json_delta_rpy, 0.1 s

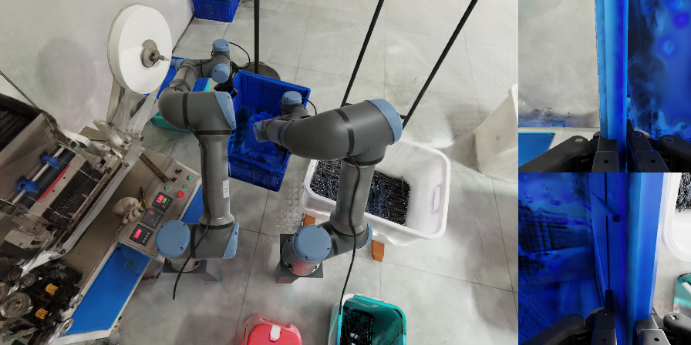R 457 -176 689, -28 -4 -96, -31 -94 12, 12. L 781 130 692, -10 -2 -99, -30 -95 5, 6. Camera -197 -46 1778, 46 0 -89, 3 -100 2

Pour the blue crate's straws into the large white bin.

{"right": {"position": {"x": 0.2, "y": 0.1, "z": -3.2}, "rotation": {"roll": 0.0, "pitch": 0.1, "yaw": 0.0}, "grip": 0.00}, "left": {"position": {"x": 0.1, "y": -0.4, "z": -3.7}, "grip": 0.00}}
